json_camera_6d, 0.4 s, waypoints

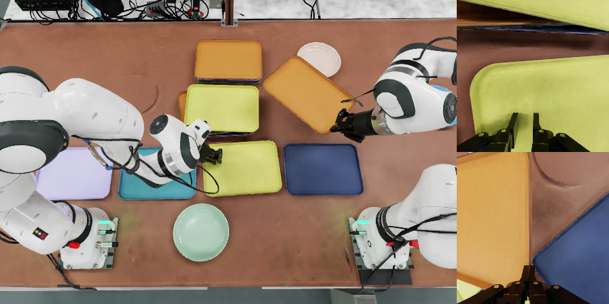R 363 -79 934, -36 4 93, 63 75 21, 3. L -47 35 1073, 44 31 84, 90 -17 -40, 21. Camera 1043, -1 -36 -93
{"right": {"position": [0.363, -0.079, 0.934], "rotation": [0.691, -0.659, 0.295, 0.626, 0.751, 0.210], "gripper": 0.003}, "left": {"position": [-0.047, 0.035, 1.073], "rotation": [-0.022, -0.934, 0.358, 0.899, -0.175, -0.401], "gripper": 0.021}}

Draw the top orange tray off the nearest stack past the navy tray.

{"right": {"position": [0.378, -0.126, 0.955], "rotation": [0.889, -0.427, 0.167, 0.385, 0.893, 0.233], "gripper": 0.000}, "left": {"position": [-0.048, 0.036, 1.073], "rotation": [-0.022, -0.933, 0.360, 0.897, -0.178, -0.406], "gripper": 0.022}}
